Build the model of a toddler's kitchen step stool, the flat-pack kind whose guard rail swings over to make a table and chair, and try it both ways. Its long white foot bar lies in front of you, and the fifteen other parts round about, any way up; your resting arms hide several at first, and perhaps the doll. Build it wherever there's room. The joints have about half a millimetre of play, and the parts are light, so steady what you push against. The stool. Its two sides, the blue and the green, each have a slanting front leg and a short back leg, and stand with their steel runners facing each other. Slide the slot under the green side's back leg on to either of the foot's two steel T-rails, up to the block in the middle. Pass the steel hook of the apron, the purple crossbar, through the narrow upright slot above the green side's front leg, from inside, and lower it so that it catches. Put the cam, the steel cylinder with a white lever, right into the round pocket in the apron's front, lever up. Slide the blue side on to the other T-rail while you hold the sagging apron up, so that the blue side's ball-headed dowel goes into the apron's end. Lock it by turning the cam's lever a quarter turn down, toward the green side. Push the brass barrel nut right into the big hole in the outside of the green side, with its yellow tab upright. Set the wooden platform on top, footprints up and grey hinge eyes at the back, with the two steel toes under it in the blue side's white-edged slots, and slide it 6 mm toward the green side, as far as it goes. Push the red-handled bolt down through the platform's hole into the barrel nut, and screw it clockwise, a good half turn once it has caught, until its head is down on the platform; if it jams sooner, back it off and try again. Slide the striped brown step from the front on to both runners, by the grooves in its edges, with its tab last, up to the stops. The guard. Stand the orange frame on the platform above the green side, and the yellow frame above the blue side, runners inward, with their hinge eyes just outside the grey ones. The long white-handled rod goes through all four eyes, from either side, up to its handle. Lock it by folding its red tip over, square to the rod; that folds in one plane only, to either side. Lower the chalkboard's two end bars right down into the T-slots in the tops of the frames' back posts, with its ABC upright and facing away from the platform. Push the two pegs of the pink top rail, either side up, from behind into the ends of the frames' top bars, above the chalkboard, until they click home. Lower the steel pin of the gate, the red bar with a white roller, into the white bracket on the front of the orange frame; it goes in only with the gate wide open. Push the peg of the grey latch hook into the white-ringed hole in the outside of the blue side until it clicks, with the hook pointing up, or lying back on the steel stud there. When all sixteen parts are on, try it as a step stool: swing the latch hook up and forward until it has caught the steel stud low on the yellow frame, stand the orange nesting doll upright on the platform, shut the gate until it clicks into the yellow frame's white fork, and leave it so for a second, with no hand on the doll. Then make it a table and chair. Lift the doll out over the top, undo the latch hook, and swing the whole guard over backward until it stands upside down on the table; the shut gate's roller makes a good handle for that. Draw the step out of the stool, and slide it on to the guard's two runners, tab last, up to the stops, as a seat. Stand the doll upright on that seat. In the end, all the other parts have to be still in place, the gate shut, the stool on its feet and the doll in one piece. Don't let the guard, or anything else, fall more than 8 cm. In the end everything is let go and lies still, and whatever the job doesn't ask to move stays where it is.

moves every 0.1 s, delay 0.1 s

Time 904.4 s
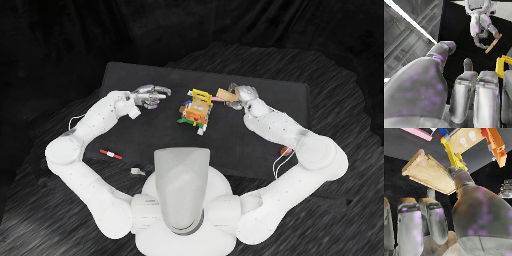C572 R541759373465590527478520404040e591673286 L469739368592477469538571560031e386706294

R490490497502496501490
R489491496502495500490
R489491496501495500490
R490491496501495501490
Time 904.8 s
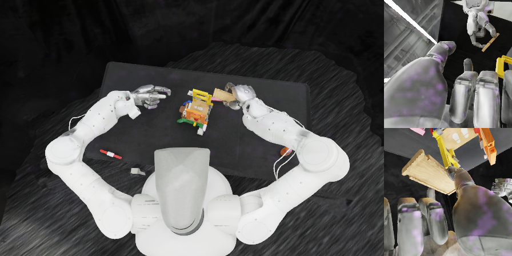C572 R536755372463589527484522404040e591671285 L469739368592477469538571560031e386706294

R490490496502496501490
R490490497502496500490
R490490497502495500490
R489491496501495500490
